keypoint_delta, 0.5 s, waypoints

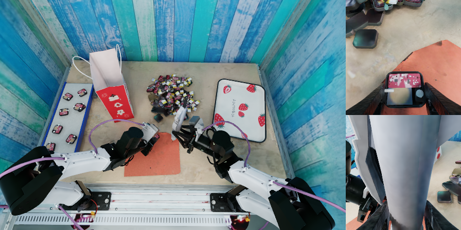R 27 667 291, -85 11 51, 52 25 82, 32. L -78 790 310, 52 63 57, 73 3 -69, 40. Camera 839, 1 88 47, 100 -2 0

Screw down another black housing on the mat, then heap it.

R514487487515505521480488470 L546442565481479546473482520
